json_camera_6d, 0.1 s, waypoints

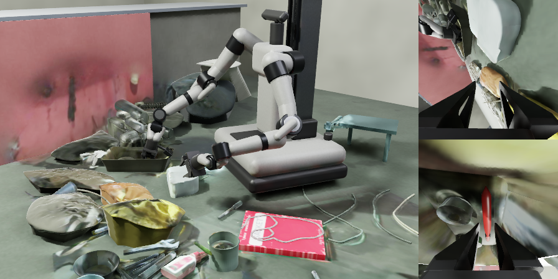R -308 119 2135, -28 90 35, -6 35 -94, 29. L -104 127 1765, -60 37 71, 31 93 -22, 44. Camera 876, 0 -94 -34
{"right": {"position": [-0.308, 0.119, 2.135], "rotation": [0.960, 0.278, 0.046, -0.055, 0.345, -0.937], "gripper": 0.029}, "left": {"position": [-0.104, 0.127, 1.765], "rotation": [0.735, -0.084, 0.673, 0.307, 0.926, -0.219], "gripper": 0.044}}

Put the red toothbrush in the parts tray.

{"right": {"position": [-0.310, 0.117, 2.135], "rotation": [0.959, 0.279, 0.045, -0.056, 0.347, -0.936], "gripper": 0.030}, "left": {"position": [-0.104, 0.127, 1.766], "rotation": [0.739, -0.079, 0.669, 0.300, 0.928, -0.221], "gripper": 0.045}}
